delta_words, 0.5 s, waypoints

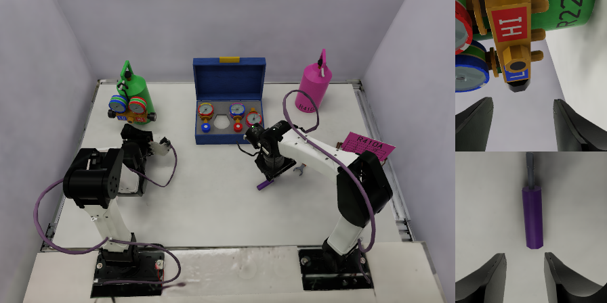R 136 854 440, 23 95 22, 53 7 -85, 29. L -343 851 602, -12 19 97, -1 98 -19, 45. Camera 939, 0 85 52, 100 0 0

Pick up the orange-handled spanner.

R right 11 down 3 near 16 tipnear 3 tipright 3 close 1 L right 1 up 2 tipaway 1 close 1
